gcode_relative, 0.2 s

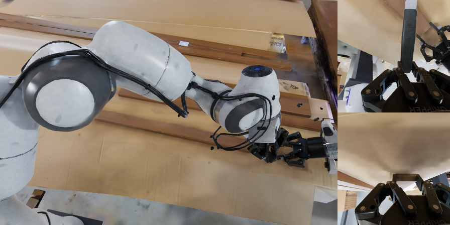R 447 -359 18, 4 77 -64, -100 5 -1, 49. L 360 -287 136, -18 -39 -90, 60 -77 21, 28. Camera 6 -20 812, 56 12 -82, 20 -98 -1

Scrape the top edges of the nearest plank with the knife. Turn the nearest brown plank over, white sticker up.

T1 G91 G1 X0.0 Y0.0 Z0.0 A0.0 B0.0 C0.0 S8.7
T2 G91 G1 X-10.7 Y-3.9 Z-6.4 A-1.5 B-1.3 C-7.8 S0.0
